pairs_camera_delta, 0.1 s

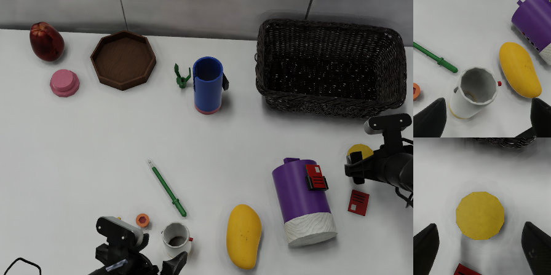R 311 40 952, -8 -10 99, 99 -14 6, 74. L -72 182 814, 54 -24 81, 83 29 -48, 71. Camera 951, 0 -41 -91

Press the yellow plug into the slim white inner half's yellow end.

R: rotation rx=+0.0 ry=+0.0 rz=-0.1 grip=-1 | L: position x=+4 y=+9 z=+22 rotation rx=+2.0 ry=-7.2 rz=+1.7 grip=-1
